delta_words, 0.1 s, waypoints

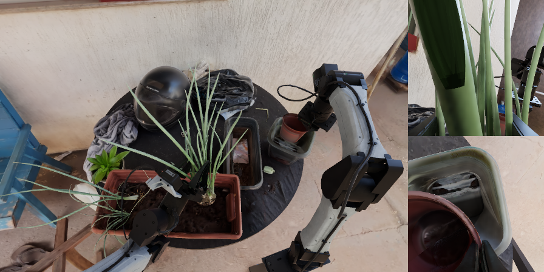R 376 579 443, 17 97 16, 73 -2 -68, 5. L -15 479 258, 50 -38 78, 76 -24 -61, 50. Camera 800, 0 82 58, 100 0 0

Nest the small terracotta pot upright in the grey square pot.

R right 2 up 9 away 3 tipaway 2 ccw 1 tipright 1 close 5 L right 5 down 8 near 2 tipnear 1 cw 1 tipleft 1 close 4
